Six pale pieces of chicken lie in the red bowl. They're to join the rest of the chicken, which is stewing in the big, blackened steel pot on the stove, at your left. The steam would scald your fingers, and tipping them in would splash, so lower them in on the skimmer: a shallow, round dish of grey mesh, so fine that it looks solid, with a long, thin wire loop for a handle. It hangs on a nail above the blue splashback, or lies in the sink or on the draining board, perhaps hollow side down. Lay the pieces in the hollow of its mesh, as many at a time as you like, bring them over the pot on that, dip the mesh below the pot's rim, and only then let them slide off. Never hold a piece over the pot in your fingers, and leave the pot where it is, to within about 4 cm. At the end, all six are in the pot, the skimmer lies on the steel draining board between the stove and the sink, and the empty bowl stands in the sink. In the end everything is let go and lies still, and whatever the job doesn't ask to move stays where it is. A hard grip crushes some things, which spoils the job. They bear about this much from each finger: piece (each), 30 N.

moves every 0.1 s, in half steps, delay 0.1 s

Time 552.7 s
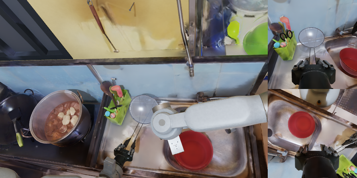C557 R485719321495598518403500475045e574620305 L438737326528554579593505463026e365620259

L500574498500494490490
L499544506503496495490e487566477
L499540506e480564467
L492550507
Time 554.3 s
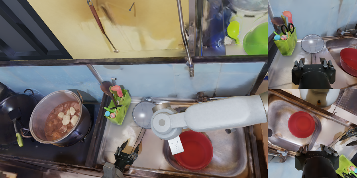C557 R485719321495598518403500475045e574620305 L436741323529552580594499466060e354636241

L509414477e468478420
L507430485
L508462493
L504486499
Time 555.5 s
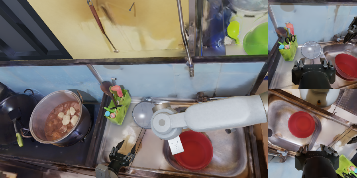C557 R485719321495598518403500475045e574620305 L437725319530552580594499466060e348630227

hold
hold
hold
hold
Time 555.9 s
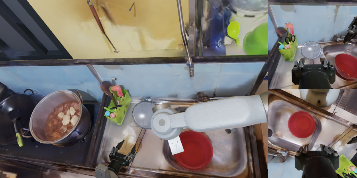C557 R485719321495598518403500475045e574620305 L437725319530552580594499466060e348630227

done
